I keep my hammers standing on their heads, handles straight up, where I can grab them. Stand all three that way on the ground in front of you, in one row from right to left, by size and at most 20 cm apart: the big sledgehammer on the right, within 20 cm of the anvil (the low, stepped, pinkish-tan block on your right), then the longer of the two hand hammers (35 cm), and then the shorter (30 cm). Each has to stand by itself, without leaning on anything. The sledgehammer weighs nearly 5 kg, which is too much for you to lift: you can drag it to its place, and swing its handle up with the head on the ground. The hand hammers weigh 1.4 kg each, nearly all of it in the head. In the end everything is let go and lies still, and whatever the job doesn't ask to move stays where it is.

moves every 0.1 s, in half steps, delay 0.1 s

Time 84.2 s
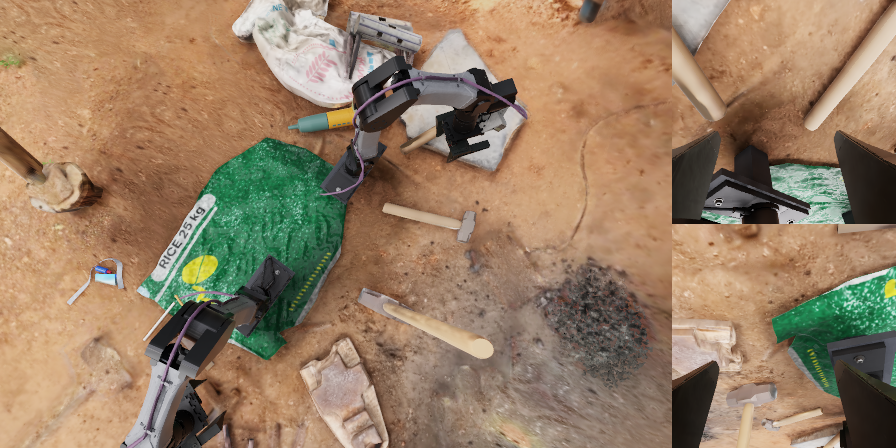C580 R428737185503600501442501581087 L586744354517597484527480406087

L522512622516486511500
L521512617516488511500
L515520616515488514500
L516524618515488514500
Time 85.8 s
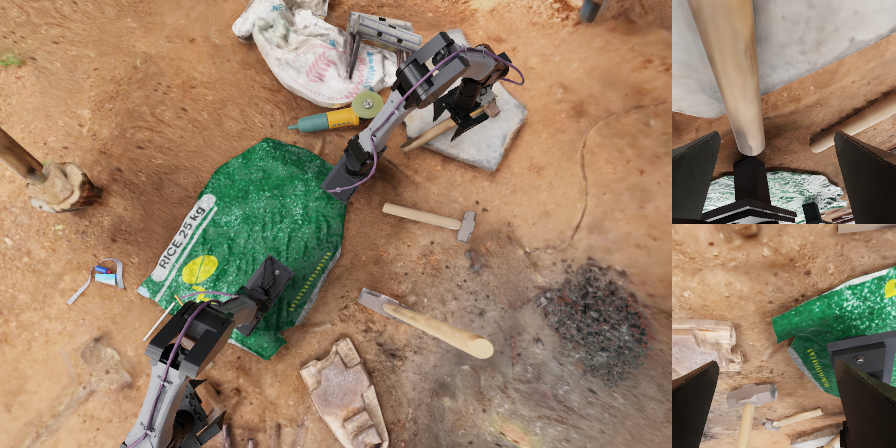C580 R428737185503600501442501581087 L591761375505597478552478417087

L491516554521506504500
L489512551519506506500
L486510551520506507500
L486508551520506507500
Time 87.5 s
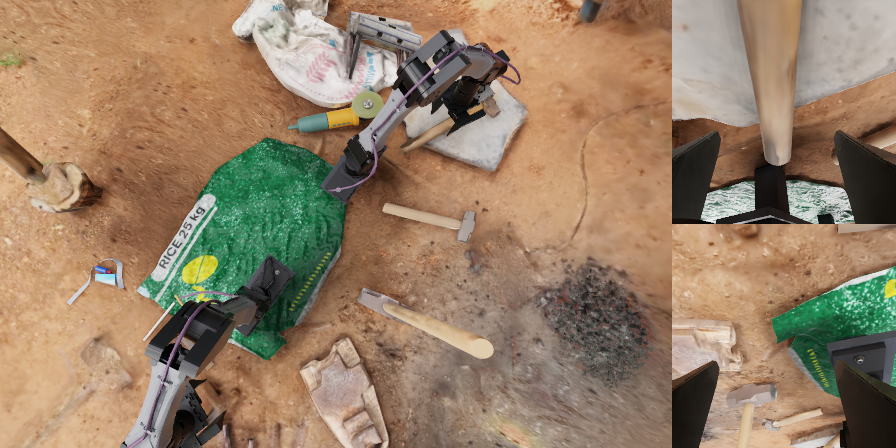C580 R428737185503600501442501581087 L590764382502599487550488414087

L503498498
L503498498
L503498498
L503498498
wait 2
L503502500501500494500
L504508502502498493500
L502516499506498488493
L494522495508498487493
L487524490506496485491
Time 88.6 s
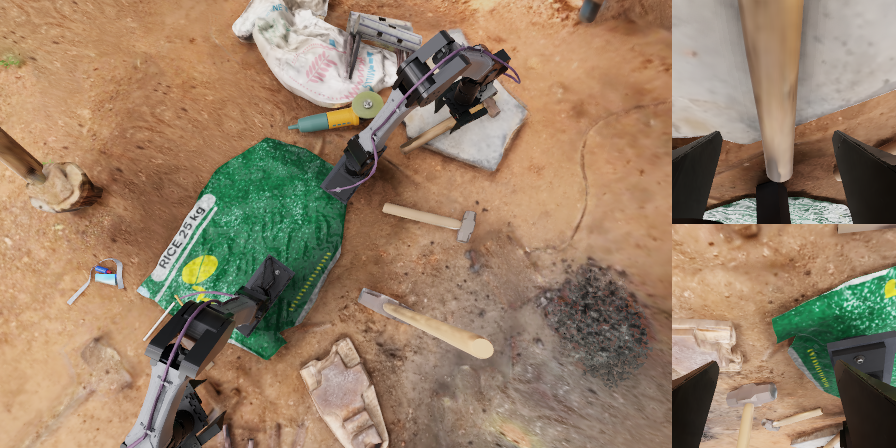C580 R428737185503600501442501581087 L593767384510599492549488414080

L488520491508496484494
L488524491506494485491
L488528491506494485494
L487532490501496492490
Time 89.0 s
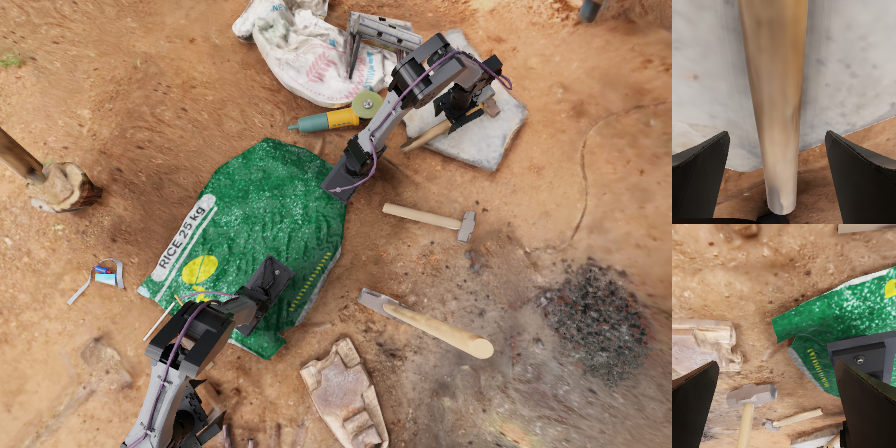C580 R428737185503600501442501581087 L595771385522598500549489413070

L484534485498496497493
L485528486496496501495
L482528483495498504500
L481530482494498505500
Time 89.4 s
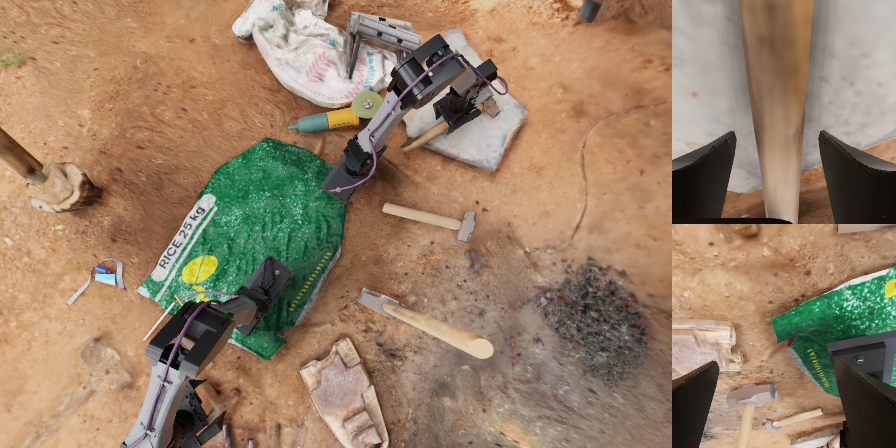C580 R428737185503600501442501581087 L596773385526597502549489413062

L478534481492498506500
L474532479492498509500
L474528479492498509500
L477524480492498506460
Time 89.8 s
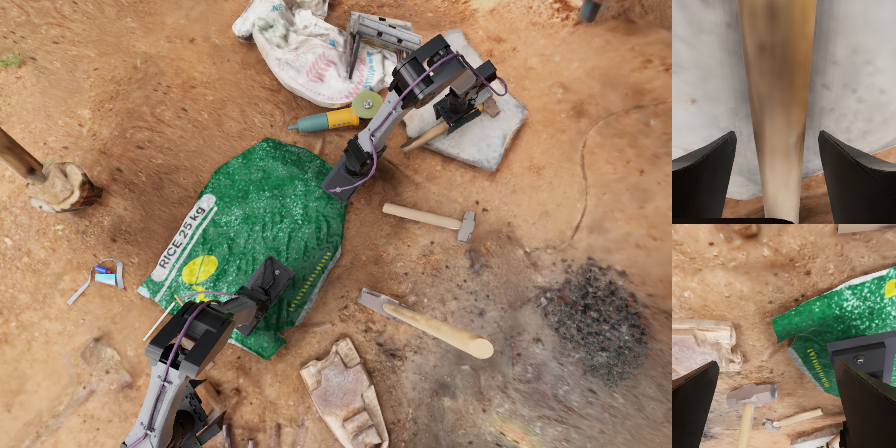C580 R428737185503600501442501581087 L596775385526597502549489414062

L477522480492500506460
L477522480493500508460
L476522481493500508465
L475522484493500508464
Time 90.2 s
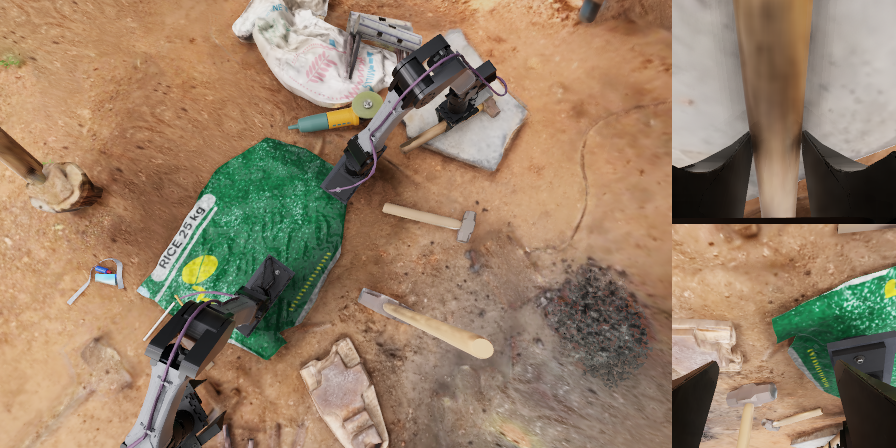C580 R428737185503600501442501581087 L596775385527596502549488414036

L475522484493500508464
L477512482492500513490
L477502482490498517490
L480480483488498524490
L480462483487496530490
L477456472487492530490
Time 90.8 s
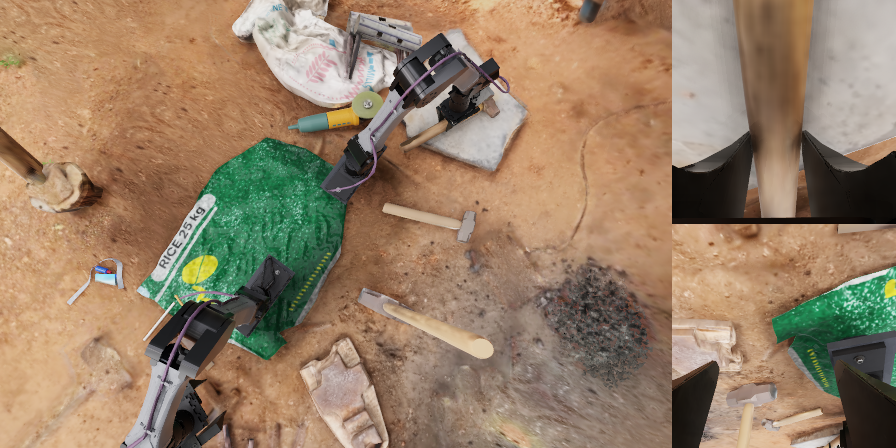C580 R428737185503600501442501581087 L595772384518598497551489414036

L480454467491488527490
L489456458491482522490
L496458455493478518490
L502460453494478515490
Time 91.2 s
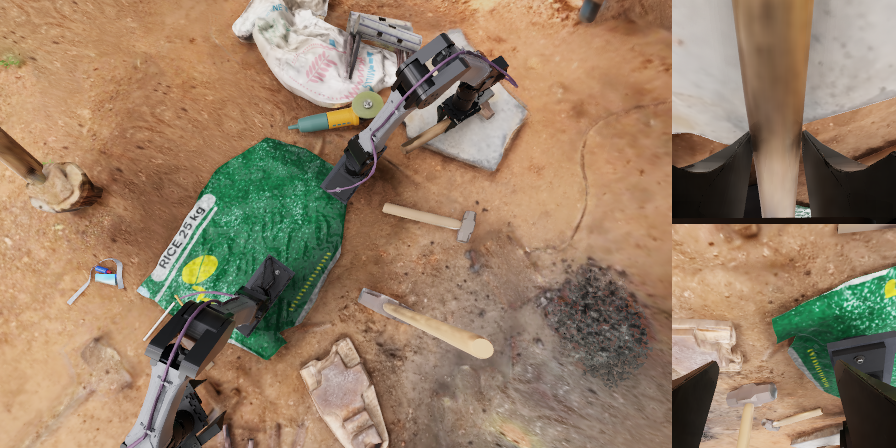C580 R428737185503600501442501581087 L593766379506600492559490420036

L507460452495476514490
L512462453494474512490
L517464452496474511490
L519466453494472509490
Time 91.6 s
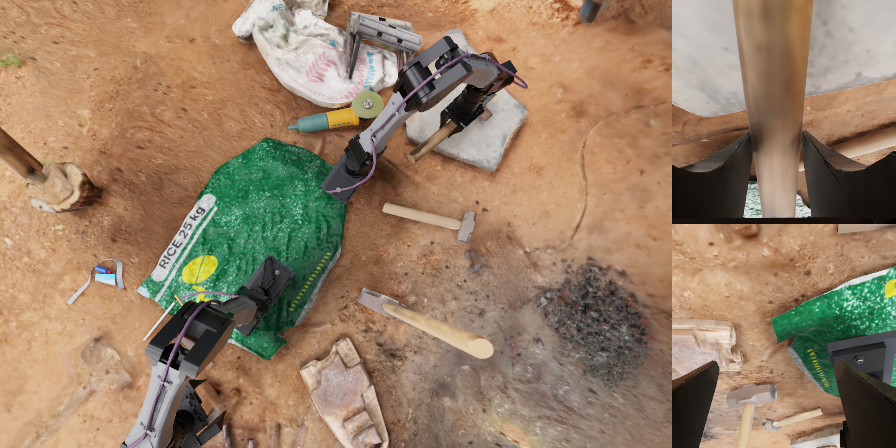C580 R428737185503600501442501581087 L594762373500600490571493430036

L522468453493472508490
L525468454493472508490
L527466452490472507490
L528466451490470507490
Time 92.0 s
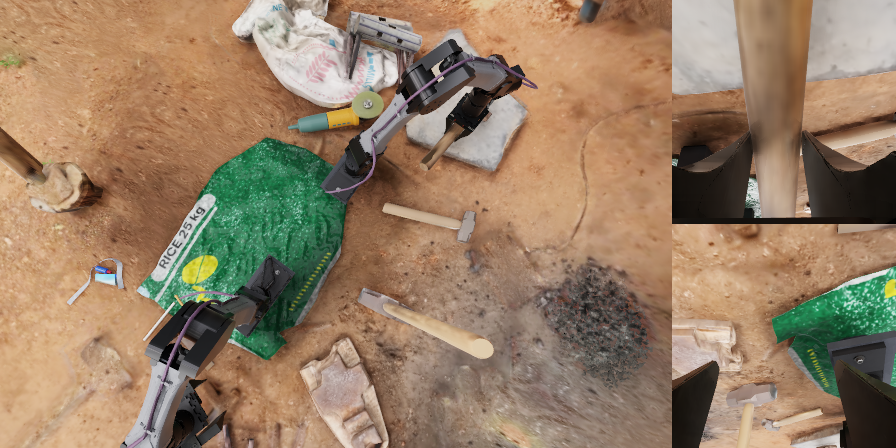C580 R428737185503600501442501581087 L597759369497599489579496439036

L530466450489470506490
L531466451488470504490
L533464450486470505490
L534464452485468504490
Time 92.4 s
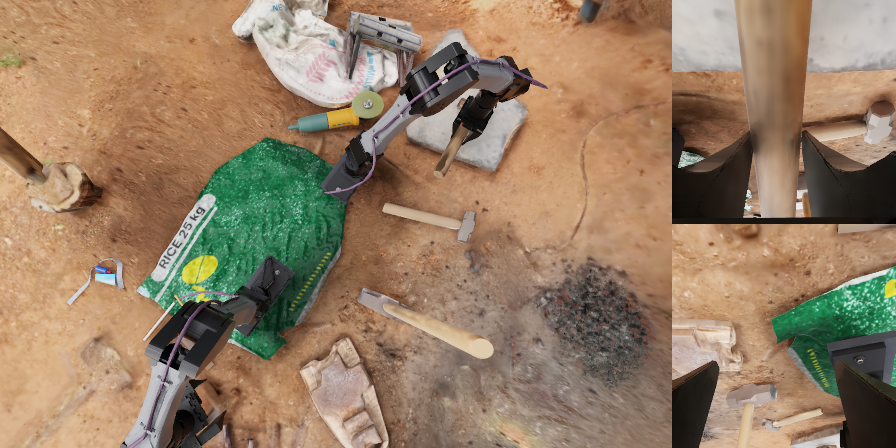C580 R428737185503600501442501581087 L600757365495599487587498450036

L537462452485468504490
L538462454482468503490
L538462454482468503490
L543460460481466502490
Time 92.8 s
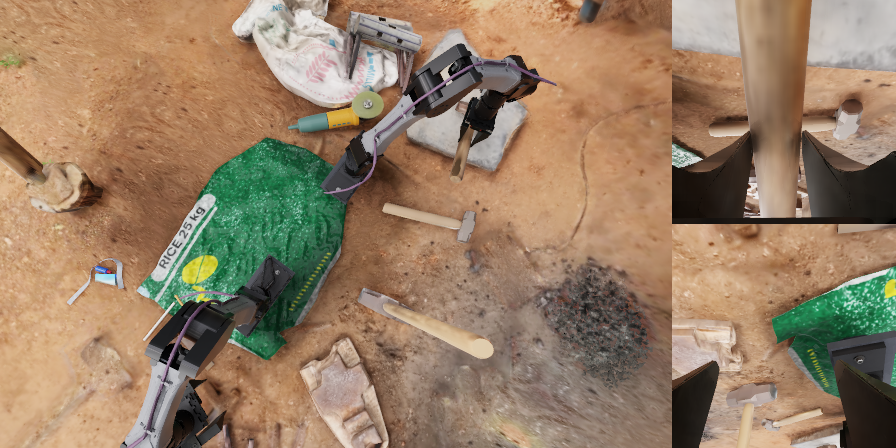C580 R428737185503600501442501581087 L605755362495598483593498464036

L546458465480464503490
L554454472480460503490
L559452478478456501490
L560452487477452500490
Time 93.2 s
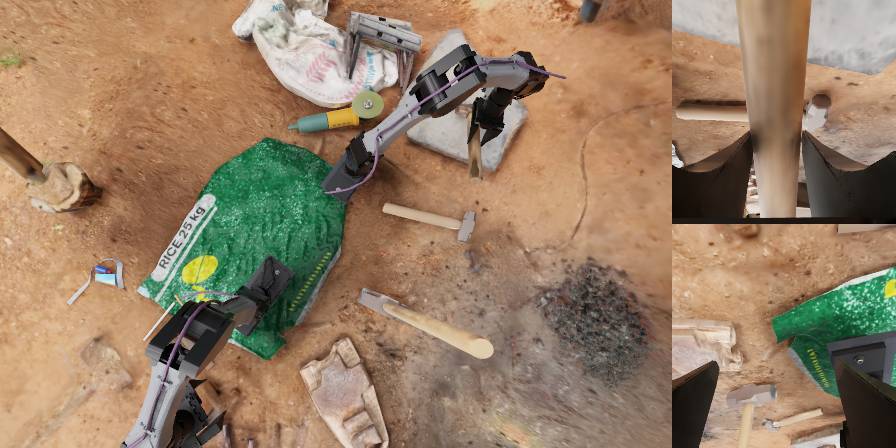C580 R428737184503600501442501581087 L612752361495597478598500480036

L559450495476450498490
L558448501474450495490
L556448508474450495490
L552450516475450494490
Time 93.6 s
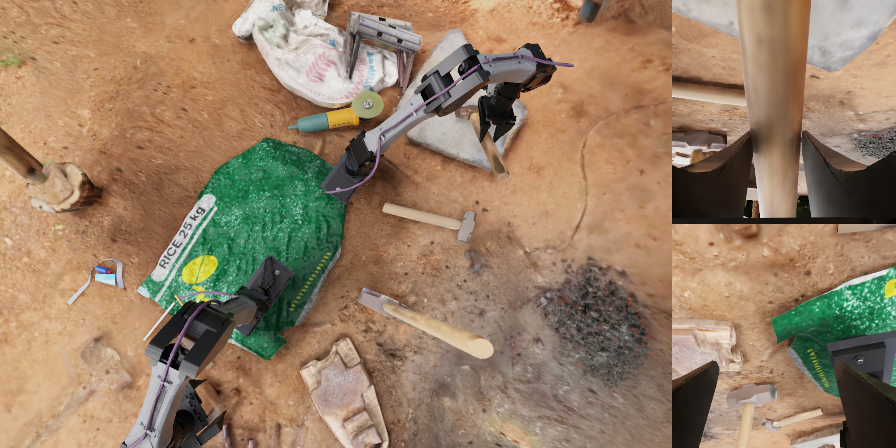C580 R428737184503600501442501581087 L619749362500595469600500502036

L550450520478448494490
L545452526480448493490
L541454531480448493490
L537456535480448493490
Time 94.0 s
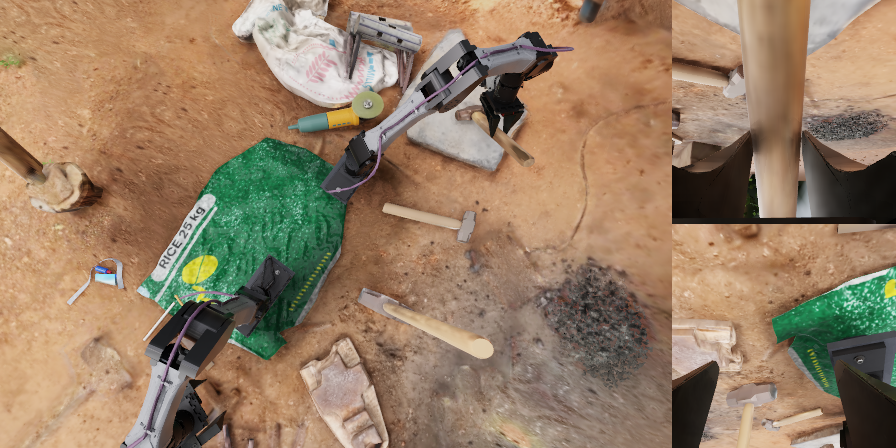C580 R428737184503600501442501581087 L625745365511592462597498524036

L533456540481448494490
L527458545481448494490
L522458549482448493490
L511458552482448493490
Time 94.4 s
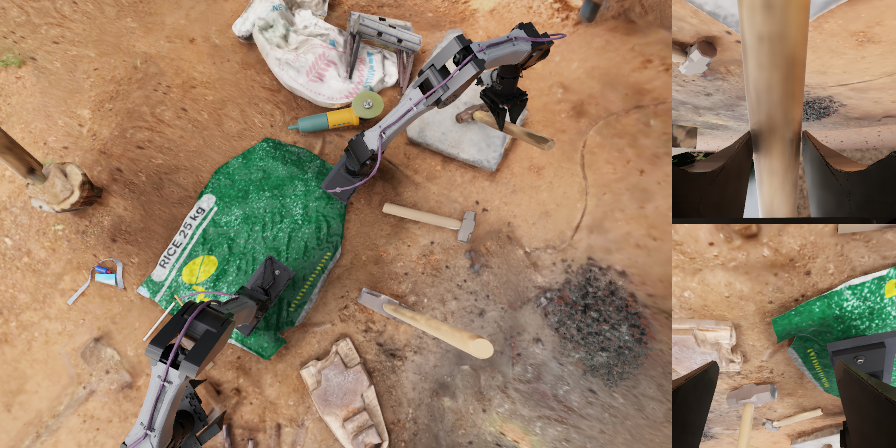C580 R428737184503600501442501581087 L630742370523587457589499545036

L503460553482450493490
L490460553482452489490
L484458552480456487490
L471460552476462485490
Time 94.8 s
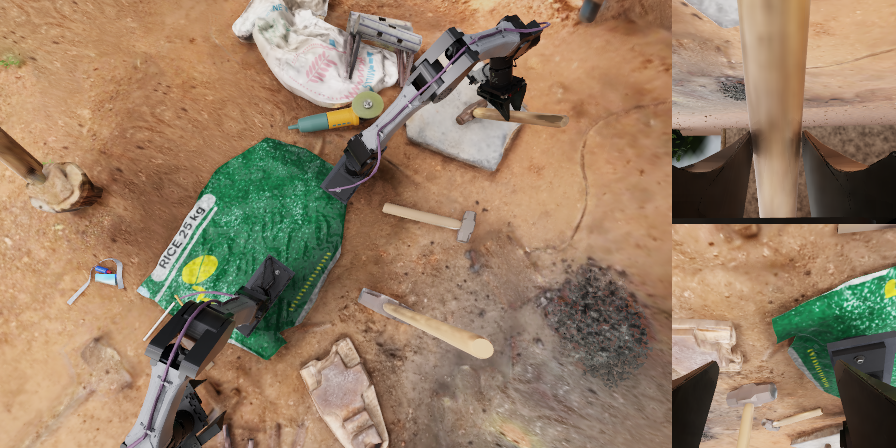C580 R428737184503600501442501581087 L631739378542580456575497566036

L461460552474468482490
L452464549472476479490
L450468543472484479490
L461476527481490484490
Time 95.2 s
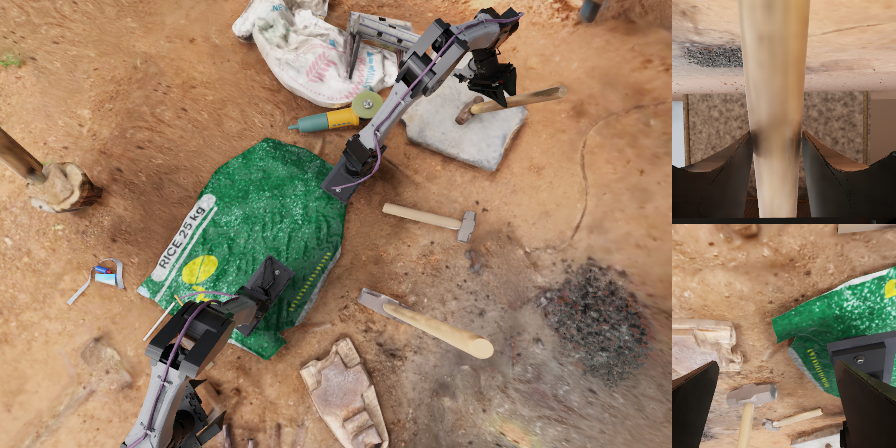C580 R428737184503600501442501581087 L626735386555568452566498575036

L463480518485496486490
L464484512486500485490
L467488510489500488490
L470490510489500488490
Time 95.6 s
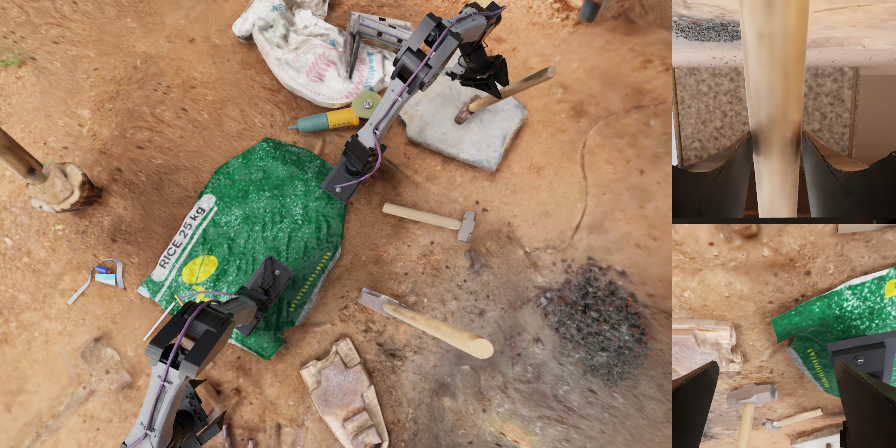C580 R428737184503600501442501581087 L622734390561561450564498577036

L475492506487502490490
L475492506487502490490
L478494507486502488490
L485494504488502491490
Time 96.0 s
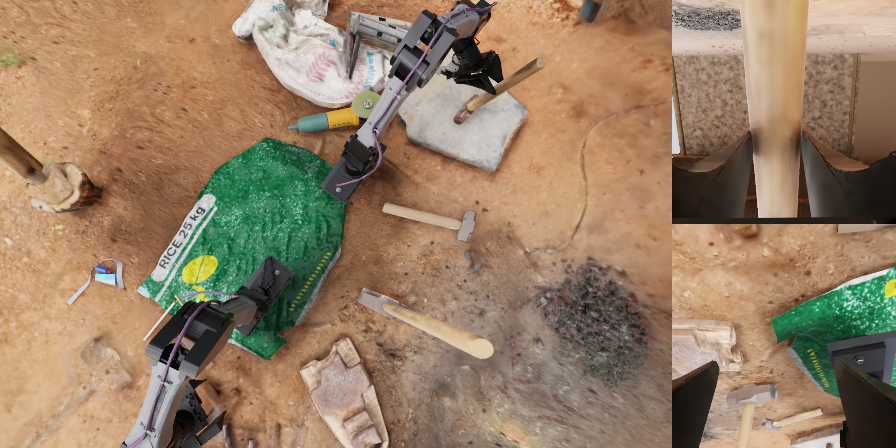C580 R428737184503600501442501581087 L619733392564556448564498576036

L487496502488502491490
L487496502488502491490
L490496503487500492490
L493498500489500496490
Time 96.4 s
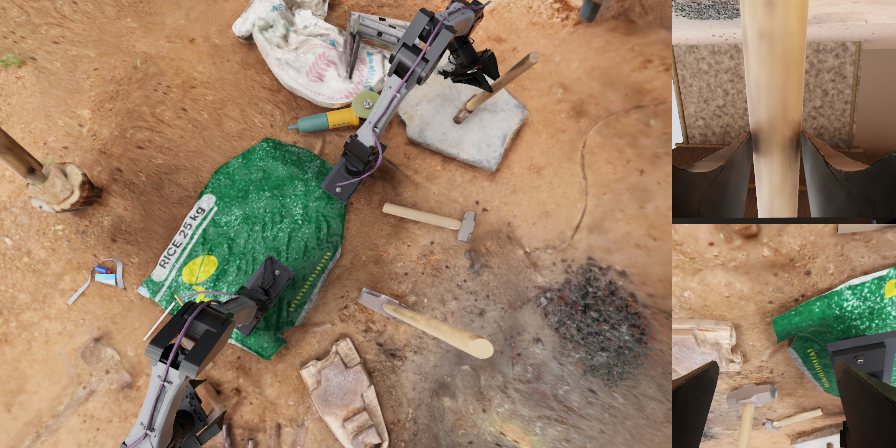C580 R428737184503600501442501581087 L617733394566552446565497576036

L496498498490500497490
L499498496492500499490
L499498496492500499490
L499498496492500499490
L499498496492500499490
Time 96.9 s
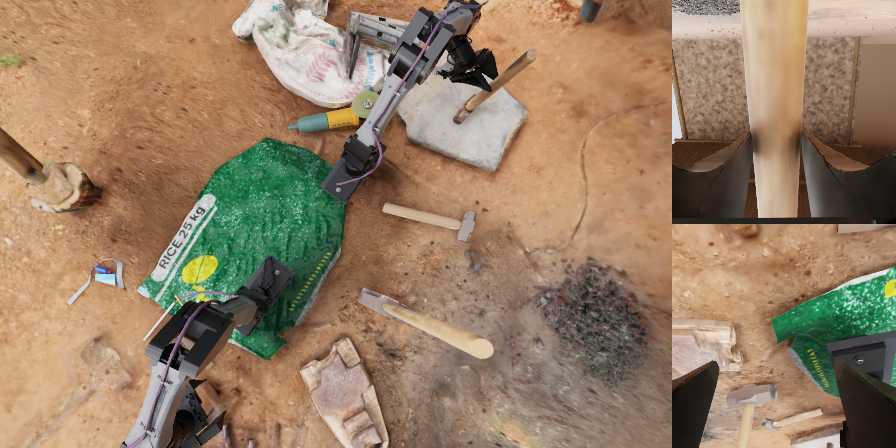C580 R428737184503600501442501581087 L616733394567551446564497576036

L499498496493500500490
L499498496
L500498497
L502498496
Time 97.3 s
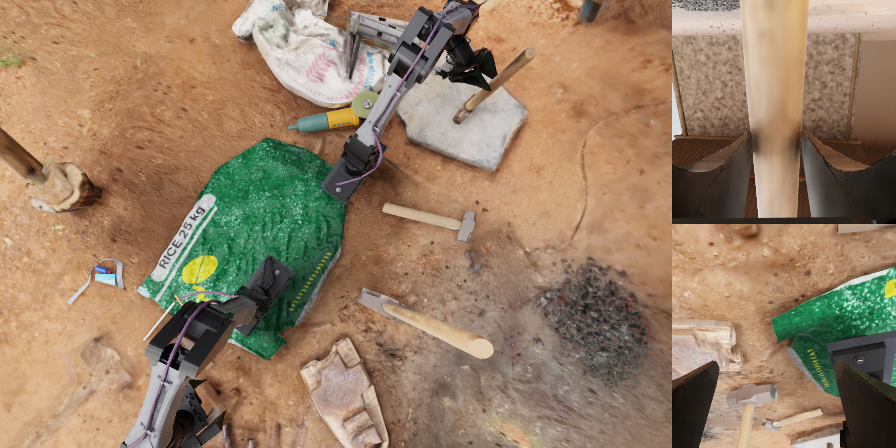C580 R428737184503600501442501581087 L616733395567550445564497576036

L502498496
L500498497
L500498497
L496496501493500498490
L491494504492500496490
L487488510491500492490
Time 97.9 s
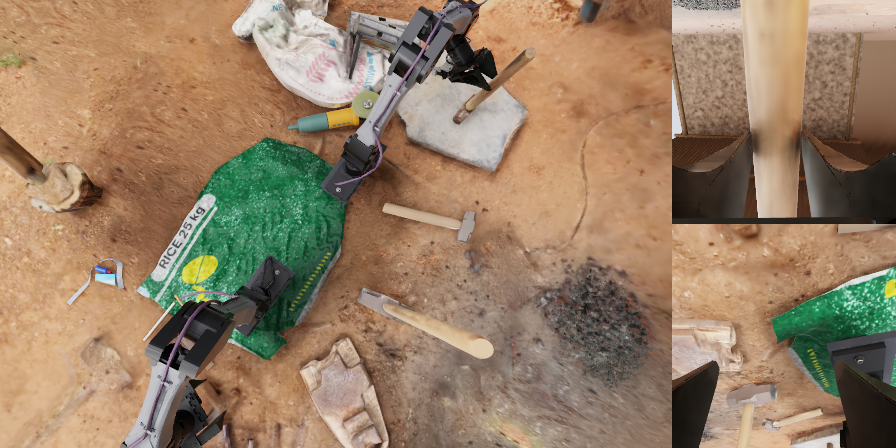C580 R428737184503600501442501581087 L616733395567549444565499576036

L484482512489498488490
L487472512492498486490
L491460512494500485490
L497450510495498486490
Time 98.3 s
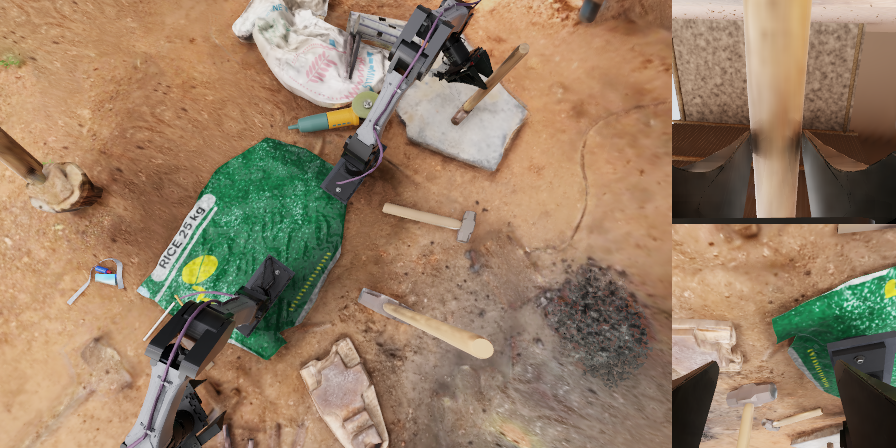C580 R428737184503600501442501581087 L613733395567545441565503576036

L503438510498498484490
L507420512501496482490
L510402513502496479490
L514388499504498475490
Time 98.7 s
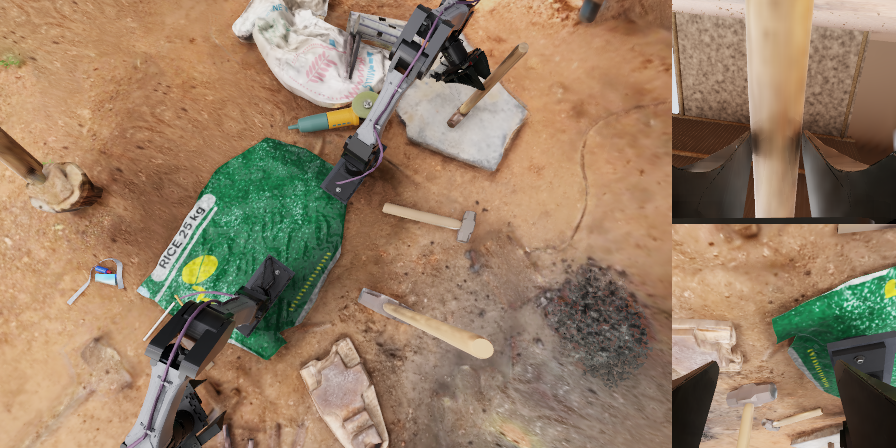C580 R428737184503600501442501581087 L611733394562547437566511574037

L521372484505500466490
L527372462505504461490
L529372435507508457490
L527372432506508455490
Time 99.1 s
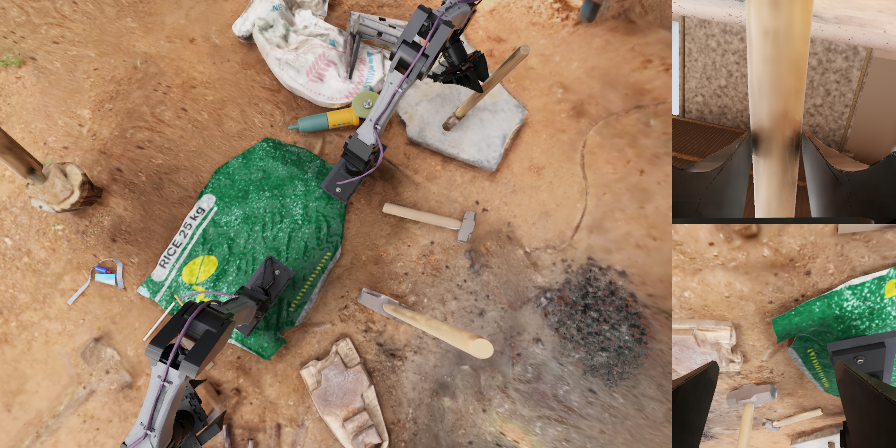C580 R428737184503600501442501581087 L610733390557550434569514571037

L523374420502510456490
L520376420499510456490
L519378426501508454490
L518380421501510454490
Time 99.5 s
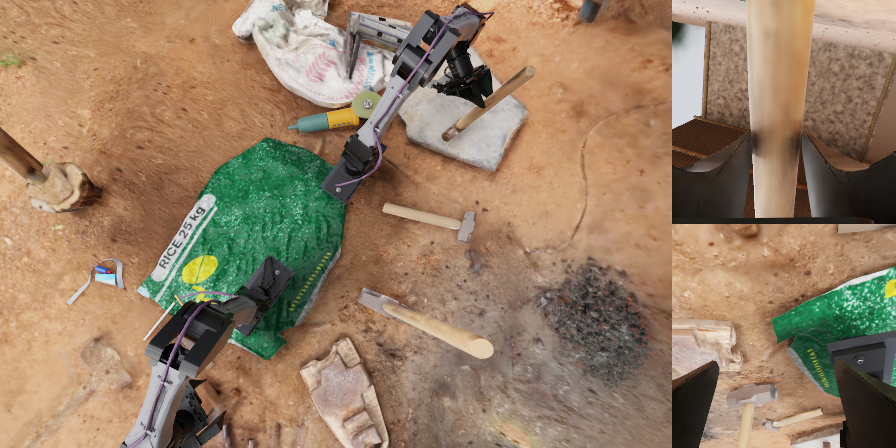C580 R428737184503600501442501581087 L610732376549549428576516563037

L516380418501510454490
L514382422498510454490
L511384419496510455490
L510386417495512454490
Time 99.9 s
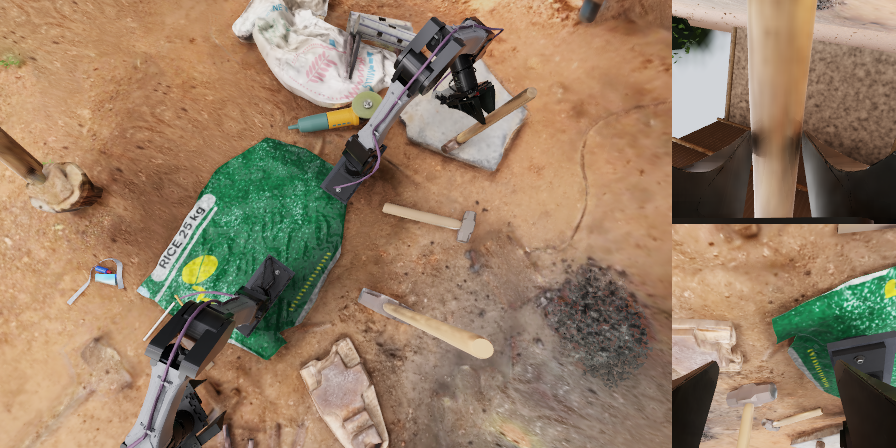C580 R428737184503600501442501581087 L609731364542549424582515555037

L509388423495510454490
L507392420493512455490
L506392418492512456490
L505394424489510456490
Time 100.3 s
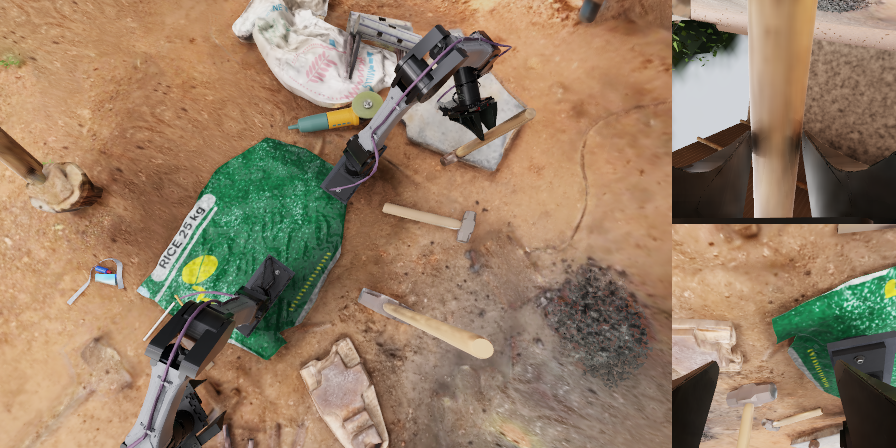C580 R428737184503600501442501581087 L607730351533549420588515545037

L503396420487512457490
L499398416486512458490
L501400422486512458490
L498398418484512459490
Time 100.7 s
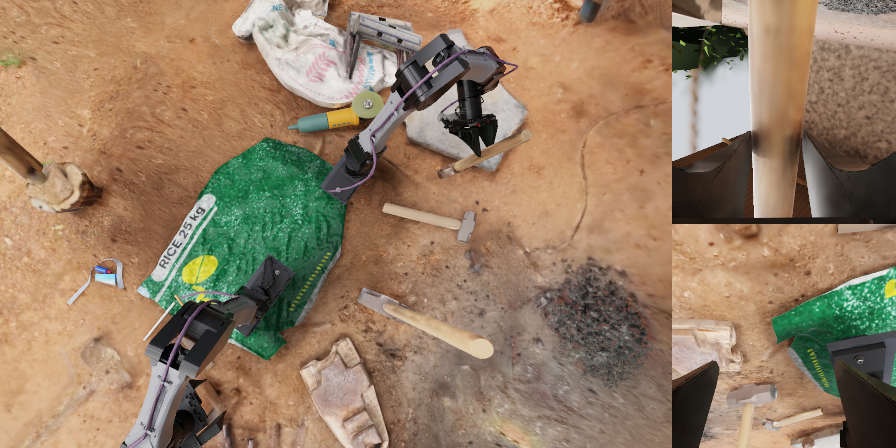C580 R428737184503600501442501581087 L604730338521550416593515533037

L500392417482512456490
L502388423479510456490
L499388423477510457490
L497392422476510458490
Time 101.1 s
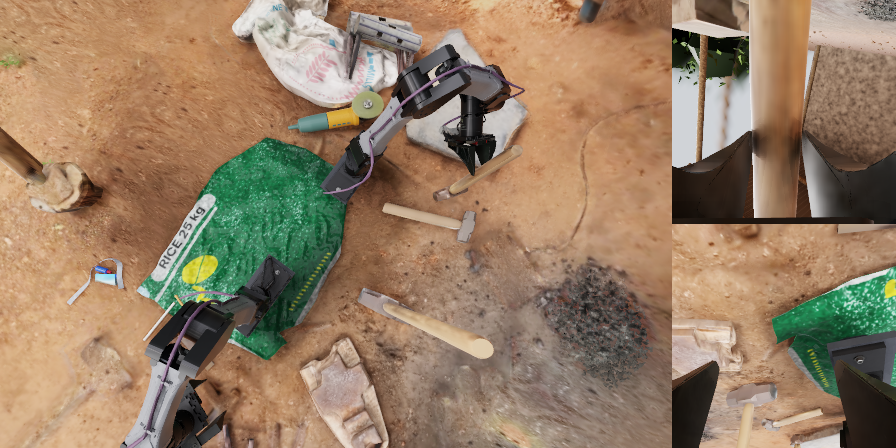C580 R428737184503600501442501581087 L600730326510551415597515520037

L498394424474508459490
L494394419471510462490
L493396415469510466490
L495396421467508467490
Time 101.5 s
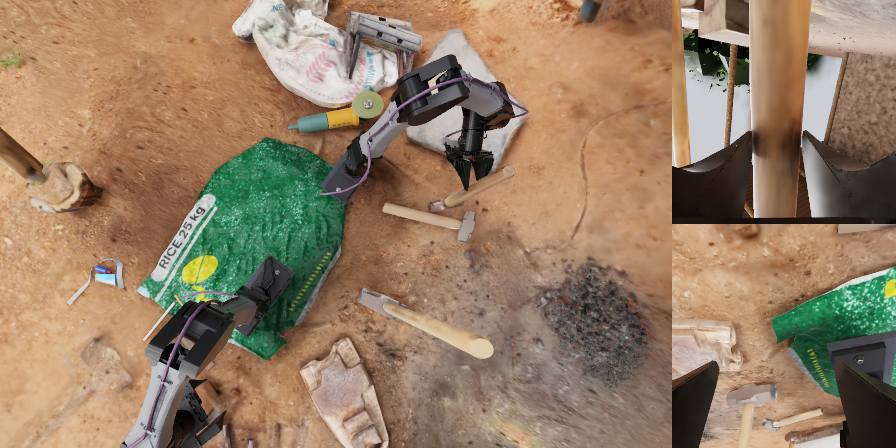C580 R428737184503600501442501581087 L594731313497553415599513505037

L493400420466510468490
L488404418464510469490
L489404423461510469490
L485406421461510472490
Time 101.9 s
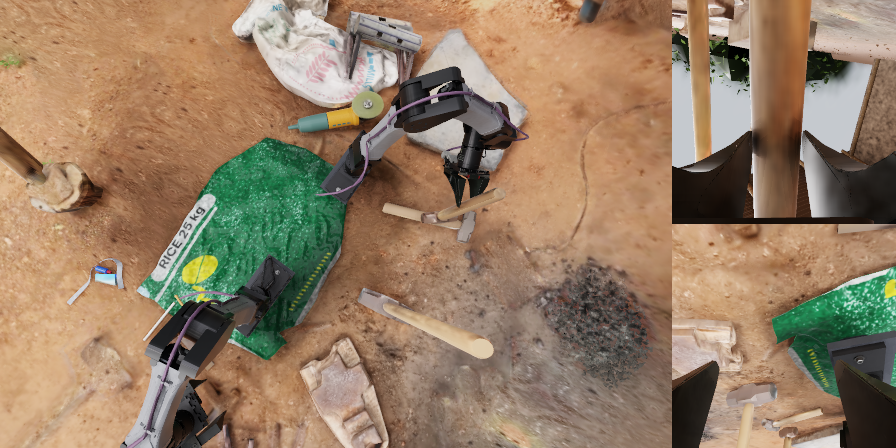C580 R428737184503600501442501581087 L589734302487553416599513492037

L483406418459510473490
L487406420458510474490
L483402418458510477490
L479404416454512479490
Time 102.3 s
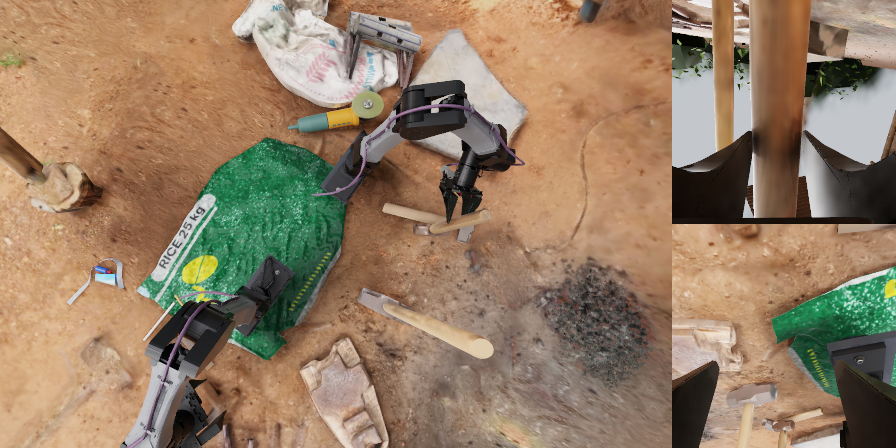C580 R428737184503600501442501581087 L584737293478554419598513482037

L481402422454510479490
L477402420452512483490
L473406418452512486490
L477404422450510487490
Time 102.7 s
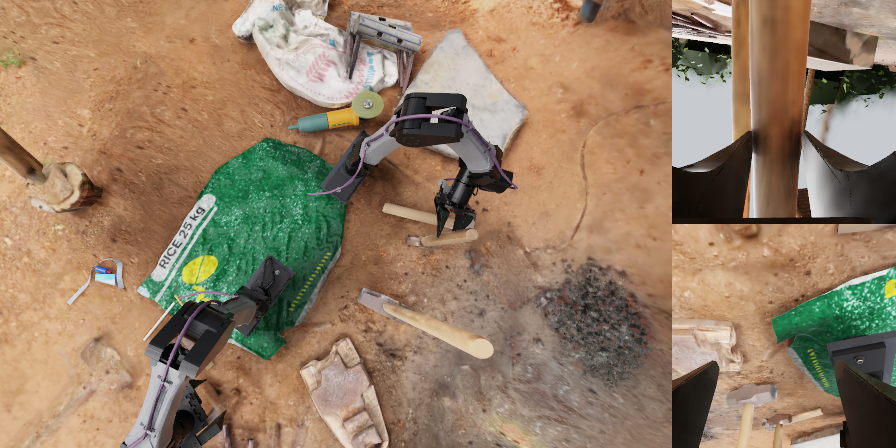C580 R428737184503600501442501581087 L577740283470555422595511471037

L476406425450510490490
L479406433450508493490
L482406436450508493490
L491400449449504496490
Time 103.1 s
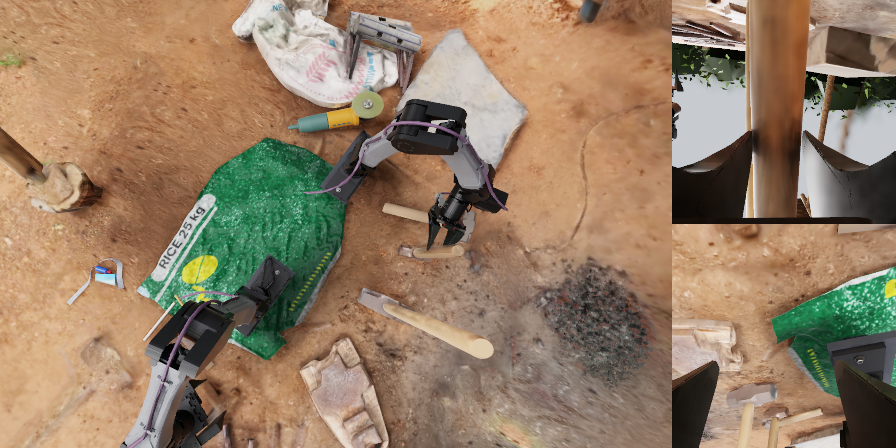C580 R428737184503600501442501581087 L571743275464556425592509463037

L493400455450504497490
L495402456450504497490
L493402455449504496490
L495402456448504497490
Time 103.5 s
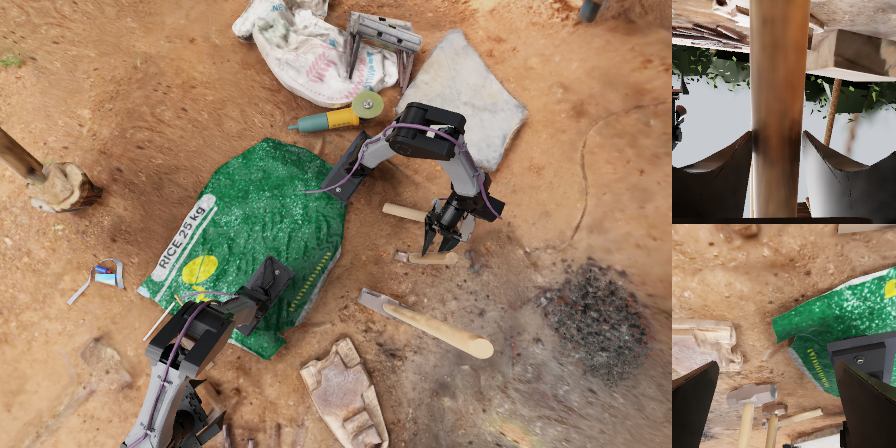C580 R428737184503600501442501581087 L569744272463557426592510462037

L497400460449504499490
L495400461449506499490
L493402460449506499490
L491404459449508499490
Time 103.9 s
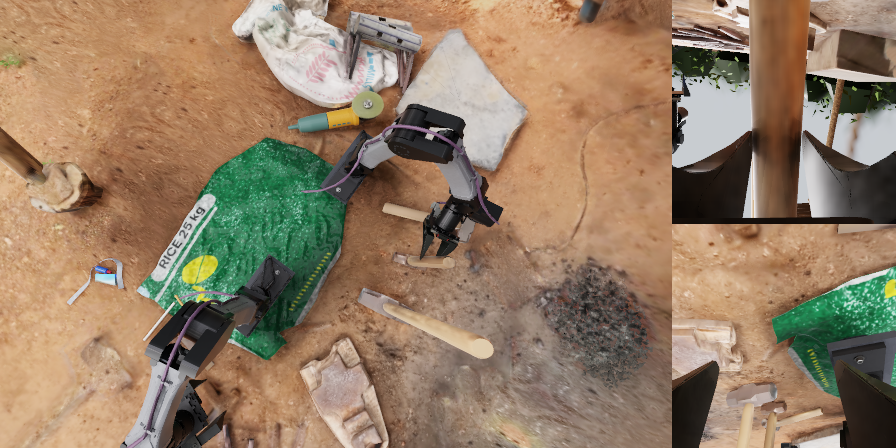C580 R428737184503600501442501581087 L567745270462556426591509460037

L493404465450506500490
L497406470450506500490
L499406473451504502490
L499404473451504502490
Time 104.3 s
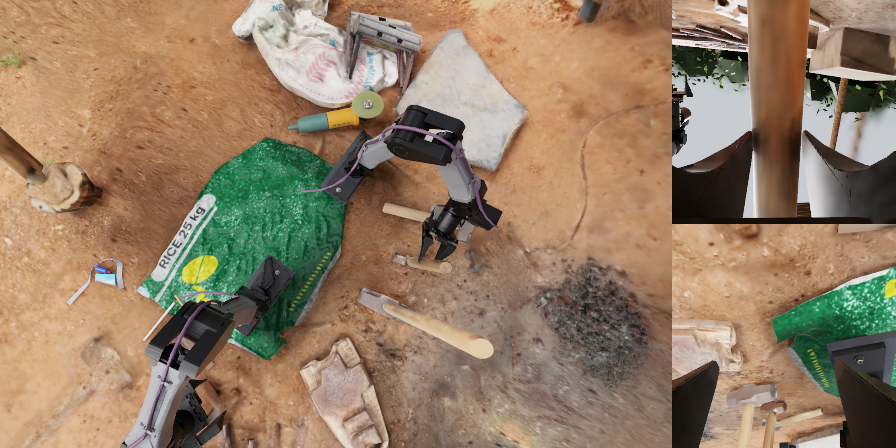C580 R428737184503600501442501581087 L567745269462556426591509460037

L499404473451504502490
L499406473451504502490
L499406476451504502490
L497408480454504505490
L495412484458504507490
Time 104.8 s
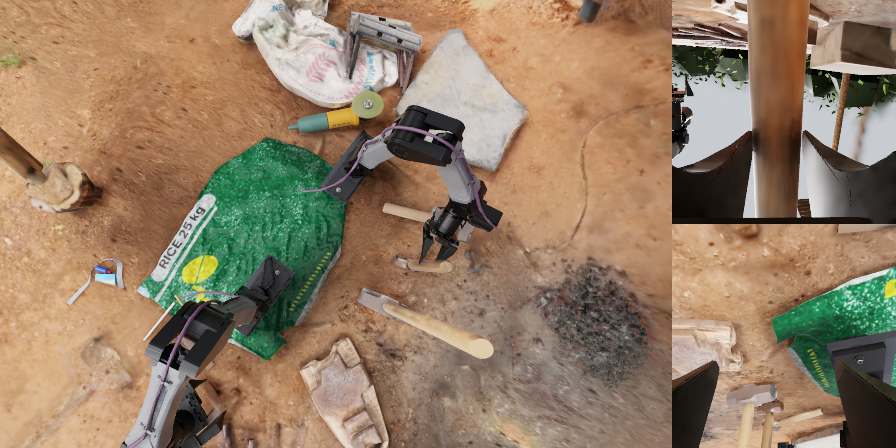C580 R428737184503600501442501581087 L567744267462554424591506459037

L496418485461504505490
L498424487465504504490
L498432487468502504490
L499444488472502506490
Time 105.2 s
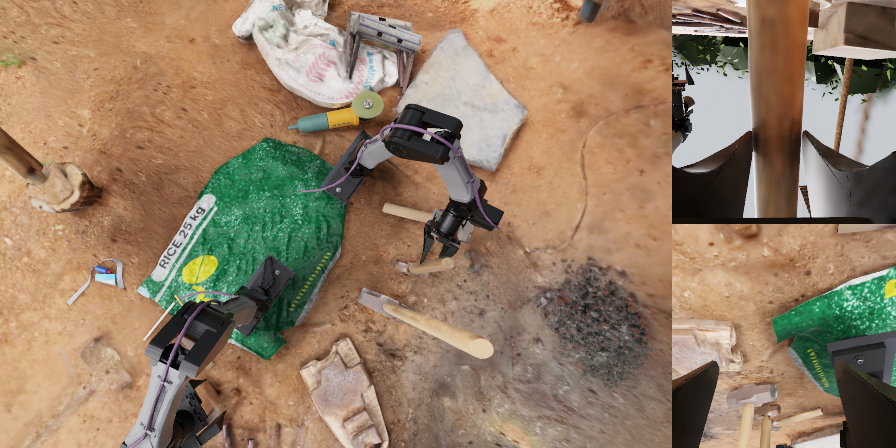C580 R428737184503600501442501581087 L567739266462549421591502458036

L498456491478502507490
L500466493482502509490
L500470493483502508490
L501470492483502508490
